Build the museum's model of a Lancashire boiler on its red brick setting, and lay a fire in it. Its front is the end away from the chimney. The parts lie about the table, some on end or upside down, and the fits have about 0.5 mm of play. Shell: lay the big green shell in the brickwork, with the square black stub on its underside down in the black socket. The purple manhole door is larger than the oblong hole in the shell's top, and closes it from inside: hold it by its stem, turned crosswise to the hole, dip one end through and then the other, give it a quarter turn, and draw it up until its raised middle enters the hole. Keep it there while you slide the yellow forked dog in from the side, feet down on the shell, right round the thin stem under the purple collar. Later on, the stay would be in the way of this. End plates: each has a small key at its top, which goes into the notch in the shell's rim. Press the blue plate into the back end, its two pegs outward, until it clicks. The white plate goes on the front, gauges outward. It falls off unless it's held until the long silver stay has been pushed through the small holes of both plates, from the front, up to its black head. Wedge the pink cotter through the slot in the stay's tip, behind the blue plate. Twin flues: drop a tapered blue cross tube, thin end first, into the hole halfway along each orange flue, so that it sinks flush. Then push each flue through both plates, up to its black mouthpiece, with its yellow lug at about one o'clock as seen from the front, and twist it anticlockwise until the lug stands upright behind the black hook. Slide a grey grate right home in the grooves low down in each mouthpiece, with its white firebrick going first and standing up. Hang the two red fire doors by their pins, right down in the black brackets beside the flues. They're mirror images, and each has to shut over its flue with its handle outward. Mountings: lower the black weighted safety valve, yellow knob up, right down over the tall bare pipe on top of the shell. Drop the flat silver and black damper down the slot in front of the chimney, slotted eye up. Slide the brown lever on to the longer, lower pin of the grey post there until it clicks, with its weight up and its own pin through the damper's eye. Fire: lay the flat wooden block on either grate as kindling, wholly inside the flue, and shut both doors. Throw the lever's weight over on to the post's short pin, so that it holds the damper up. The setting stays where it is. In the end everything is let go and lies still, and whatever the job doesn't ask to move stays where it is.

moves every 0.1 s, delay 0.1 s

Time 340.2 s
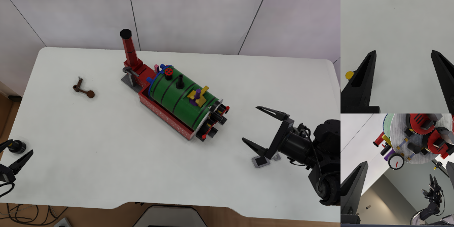C567 R558641305432535564475572435097 L396652294533548581592504460069

R510487495516495491500 L476518496495496500500
R510486496516495491500 L477518496496497501500
R511486496516495490500 L476519497495497500500
R510487496516495490500 L477519496495497500500
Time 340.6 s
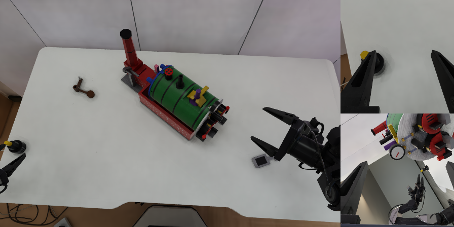C567 R561637303431531566490585449097 L388657293529552580593504464069

R510487495515496490500 L477517497496497500500
R510488495515496490500 L479517497496498499500
R510487496515496490500 L480517498496498499500
R510488496515497490500 L480517498496498500500
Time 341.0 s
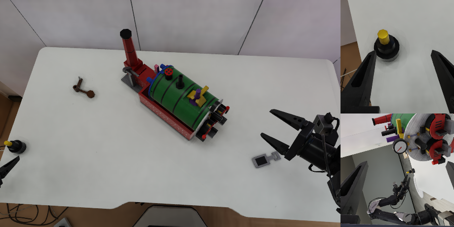C567 R565632301431527567508595470097 L380664292527557578594502466069

R509487496516497490500 L487515501
R509487495516497490500 L492513505
R509487496516497489500 L496513507498500499500
R510487496516497489500 L497513508
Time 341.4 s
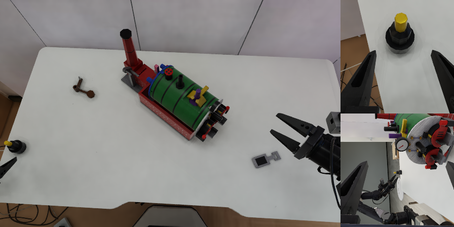C567 R568627299431523569526596494097 L374670292525560576595501468069

R510487496515497489500 L500509506
R510487496515498489500 L501505503
R509486496516498489500 L501502501
R509486496516498489500
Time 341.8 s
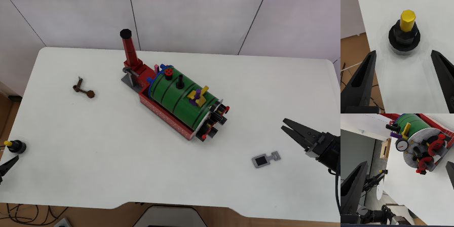C567 R571624298432520570540590513097 L373672294526560576595500468069

R510487497516498489500
R510487496516498489500
R510487496515498488500
R509487496515499488500
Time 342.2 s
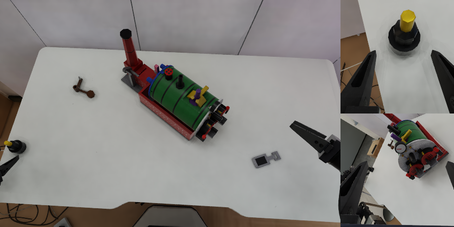C567 R574619296432516572554577534097 L373672294526560575595500468069

R506490498509500493500
R505492498508499494500
R506491498510499493500
R507491498510500493500
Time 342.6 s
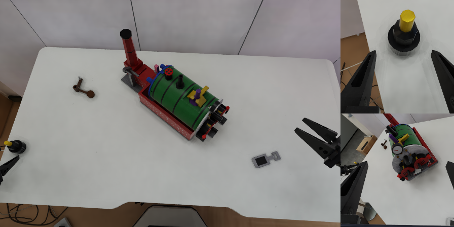C567 R577616295433514573563563546097 L373673294526561575595500468069

R504494499506500495500
R503494499506499496500
R504493498507499494500
R506492498509500493500
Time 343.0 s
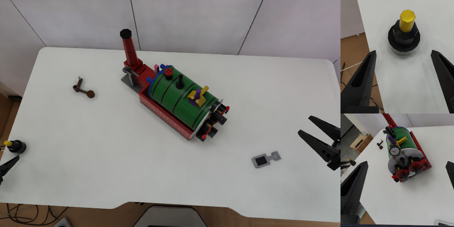C567 R578614294433512573567553552097 L373673294526561575595500468069

R505491498508500494500
R503494499505500496500
R502496500
R501498500
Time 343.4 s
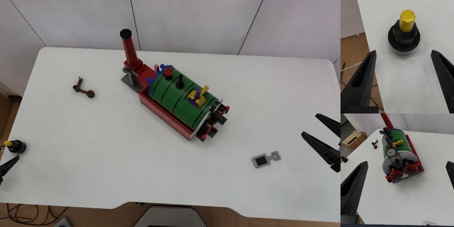C567 R580612293434511574571542557097 L373673294526561575595500468069

R501498500
hold
hold
hold
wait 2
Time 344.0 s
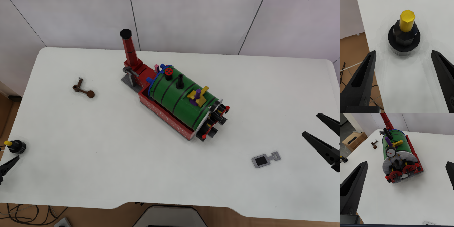C567 R580612293434511574571542557097 L373673294526561575595500468069

hold
L502504507
L505509513
L508512515
L509513514
L507511511
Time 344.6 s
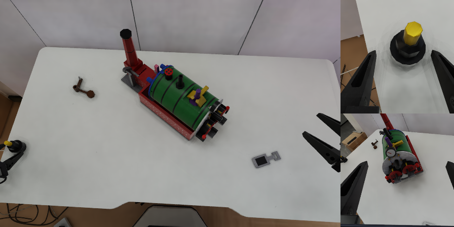C567 R580612293434511574571542557097 L374676299525560576595500468069

L506509508
L503505504
L502503501
L501501499500500500460
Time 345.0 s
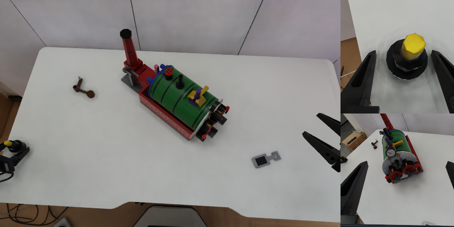C567 R580612293434511574571542557097 L376678302526561575595500468069

L501500499500500500460
L501500499499500500460
L501500499499500500460
L500500499500500500460
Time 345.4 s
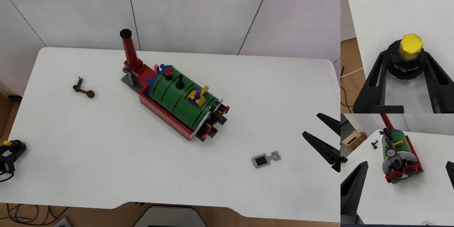C567 R580612293434511574571542557097 L376678302525560575595500468043

L500500499500500500460
L501492500
L502483500
L514478505498501500490
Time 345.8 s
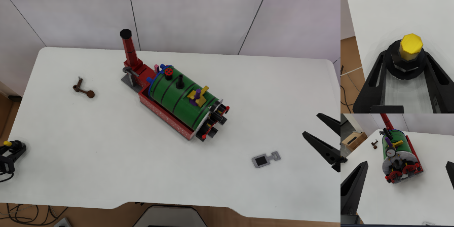C567 R580612293434511574571542557097 L377678301526562574595499468043

L523477509496502501490
L533479512496504501490
L534480512496505502490
L533482511496505502490
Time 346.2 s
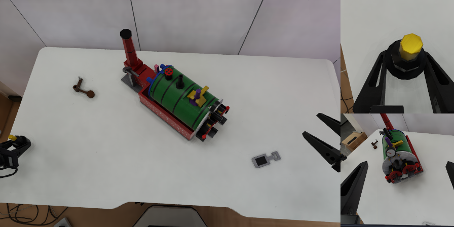C567 R580612293434511574571542557097 L384672303526566570595497468043

L533482511497504502490
L534482512497505502490
L536482512497505502490
L522487509500504502490
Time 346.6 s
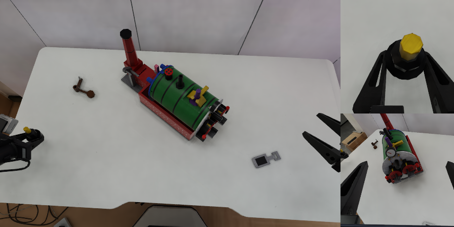C567 R580612293434511574571542557097 L397667306528572563593497463043

L521486510501504502490
L526486510498503502490
L535482514499505503490
L523486511501504502490
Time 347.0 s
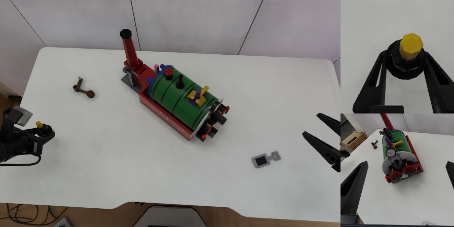C567 R580612293434511574571542557097 L409662309528576558591497460043

L523487510501503502490
L527486510499502502490
L537482513500505502490
L523486511502503501490
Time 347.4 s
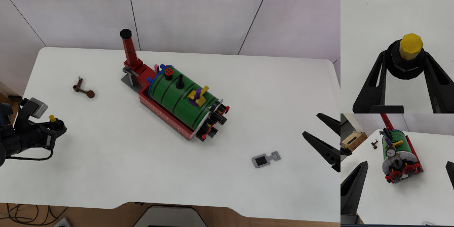C567 R580612293434511574571542557097 L419658312528579555590498457043

L523487510502503501490
L527486511501502502490
L537481514502503502490
L524485510502502501490
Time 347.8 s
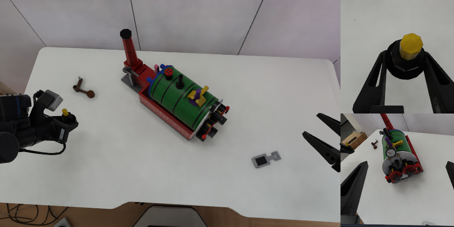C567 R580612293434511574571542557097 L429655315527580554589500455043

L524486509502502501490
L528486511502501501490
L537482513503503501490
L524486509503502501490
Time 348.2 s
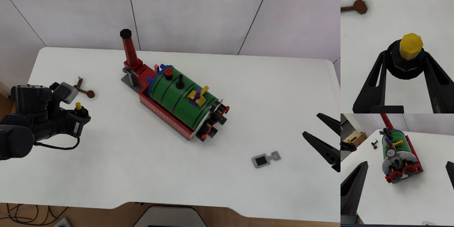C567 R580612293434511574571542557097 L439651318525580554589502455043

L524487509503501501490
L528486511
L538483513503501500490
L524488509
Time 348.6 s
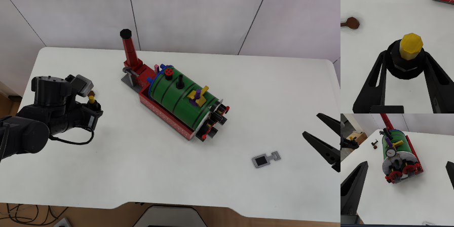C567 R580612293434511574571542557097 L448647320524580555589504455043

L524490508503501500490
L528488511503498500490
L538485513504499499490
L525489509503501499490
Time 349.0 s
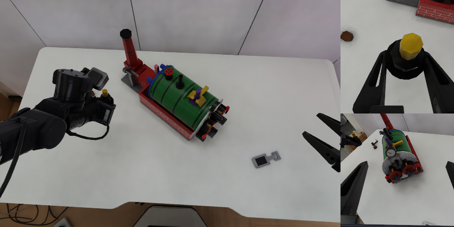C567 R580612293434511574571542557097 L459642324522578558590507457043

L524489508503500499490
L528487510503497499490
L539483512505498498490
L526489508503500499490
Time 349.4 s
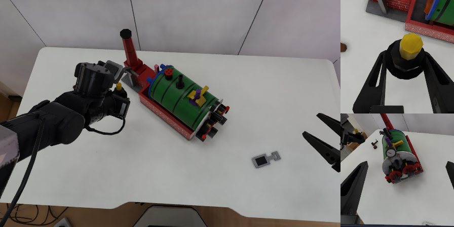C567 R580612293434511574571542557097 L469638327520576561592507461043

L524490508503499498490
L528488511504496498490
L538483512505497497490
L526489507503500498490
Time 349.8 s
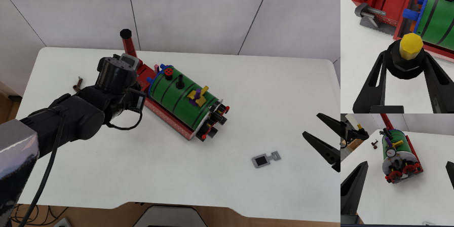C567 R580612293434511574571542557097 L479634330519573565593507465043

L524489508504498498490
L528487511505495497490
L539483512506496496490
L526490507503499497490
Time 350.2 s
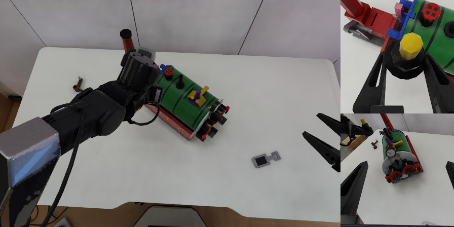C567 R580612293434511574571542557097 L490630333517570570595506471043

L525491508504498497490
L526489510504495496490
L532487509505497496490
L523492506504499497490
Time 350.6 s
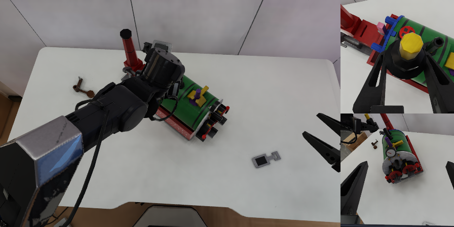C567 R580612293434511574571542557097 L498628336515567573597504476043

L517494506503498497490
L514494506503497497490
L516492505503498497490
L514494503502499498490
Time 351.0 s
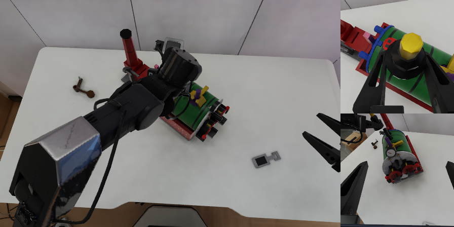C567 R580612293434511574571542557097 L506626338515563576598502480043

L511495503
L507499503502499498490
L505502502
L504504502
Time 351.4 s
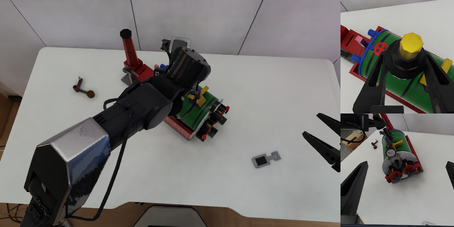C567 R580612293434511574571542557097 L509626338515562577598501481043

L504505501
L503502502
L502499501
L502497501
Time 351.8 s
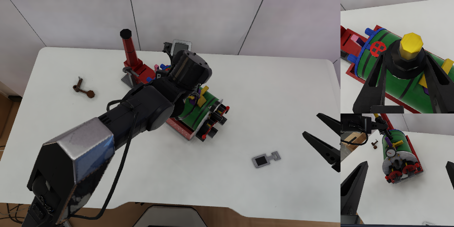C567 R580612293434511574571542557097 L510628339514562577598501481043

L501497501
L501497501
L501497500
L501497500
L501498500
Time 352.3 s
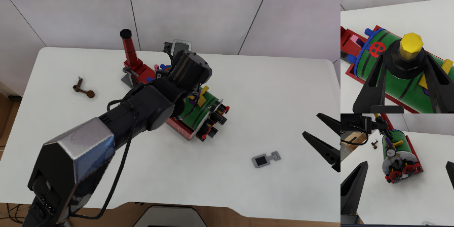C567 R580612293434511574571542557097 L510628339515562577598501481043

L500498500
L500498500
hold
hold
hold
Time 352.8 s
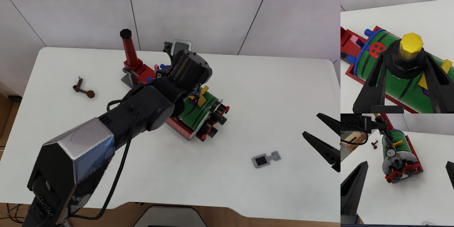C567 R580612293434511574571542557097 L510628339515561578598500481043

hold
L500500501502500500490
L500499501504500500490
L500502499
L500505499
L500507500
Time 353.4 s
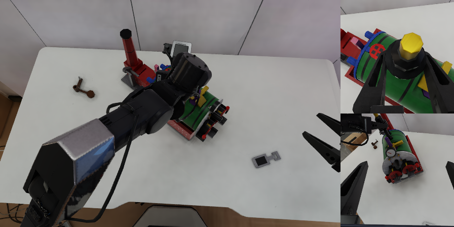C567 R580612293434511574571542557097 L510628339515559580598500481043

L499507500
L499508501
L500508501
L500506501
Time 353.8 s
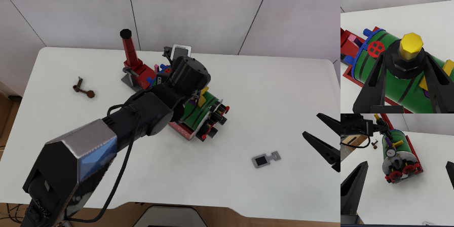C567 R580612293434511574571542557097 L510630339515559580598500481043

L500508501
L500510501
L500510501
L500510501
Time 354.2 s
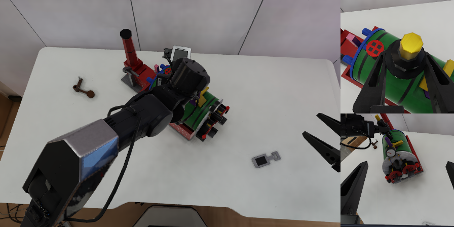C567 R580612293434511574571542557097 L511631339515558580598500481043

L500511501
L499510501
L499510500
L500511500
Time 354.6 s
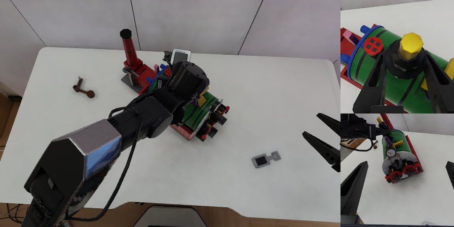C567 R580612293434511574571542557097 L511634339515558580598500481043

L500510501
L500511501
L499511501
L500510501
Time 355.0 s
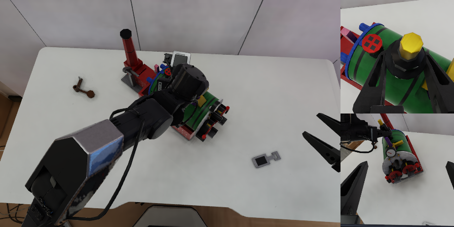C567 R580612293434511574571542557097 L511636339515558580598500481043

L500500500
L500500500500500500490
hold
L500503500
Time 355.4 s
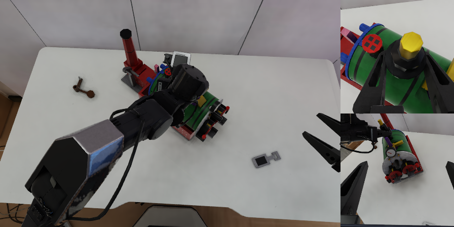C567 R580612293434511574571542557097 L511636339515558580598500481043

L500502500
L500502500
L500502501499500500490
L499501501498500501490
L499503501
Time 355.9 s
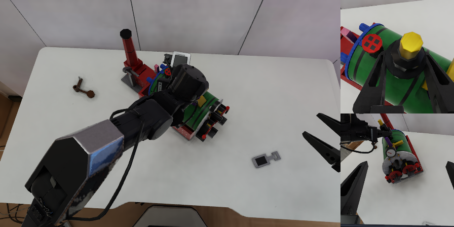C567 R580612293434511574571542557097 L511636339515558580598500481043

L499503502
L499505502
L500506501
L500507501
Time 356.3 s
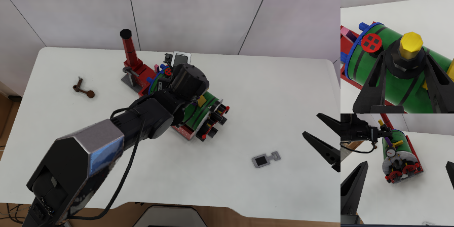C567 R580612293434511574571542557097 L511636339515559580598500481043

L499507501
L499506500
L500506500
L500505500
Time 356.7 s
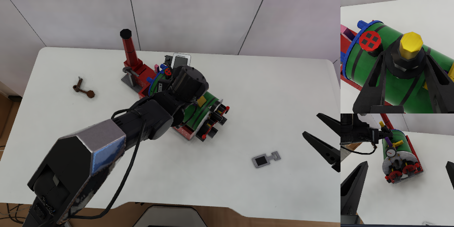C567 R580612293434511574571542557097 L511638339515559580598500481043

L499505501
L499505501
L499505501
L499505501
L499505501
L500505500
L500504500
L500500500
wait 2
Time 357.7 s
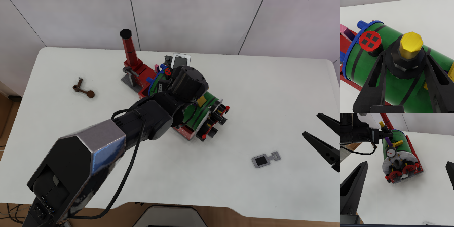C567 R580612293434511574571542557097 L511638339515558580598500481043

hold
L500501500500500500518
L500501500500500500518
L500501500500500500515
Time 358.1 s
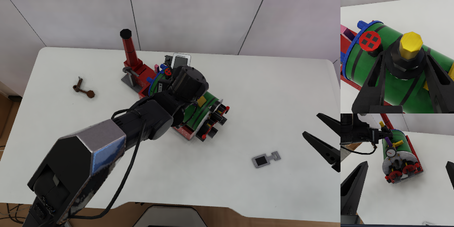C567 R580612293434511574571542557097 L511638339515558580598500481044

hold
hold
hold
hold
R499506500493502504465 L498490488
